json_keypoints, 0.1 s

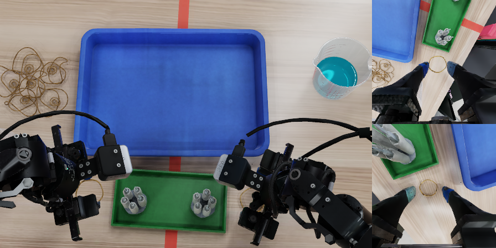R 230 -139 15, 9 26 -96, 95 -31 1, 59. L 207 118 95, 5 -24 -97, -95 -31 2, 40. Camera 53 -39 900, 32 2 -95, 7 -100 0
{"right": {"points": [219.6, -169.9, 130.0, 192.8, -126.5, 14.4, 268.1, -151.0, 14.9]}, "left": {"points": [200.7, 146.3, 211.2, 178.4, 108.5, 95.5, 235.7, 127.3, 94.0]}}

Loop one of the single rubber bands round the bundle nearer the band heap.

{"right": {"points": [219.2, -169.6, 127.2, 191.4, -126.2, 11.7, 267.5, -150.7, 11.8]}, "left": {"points": [199.9, 122.0, 227.6, 182.5, 82.5, 112.1, 236.4, 100.0, 111.9]}}
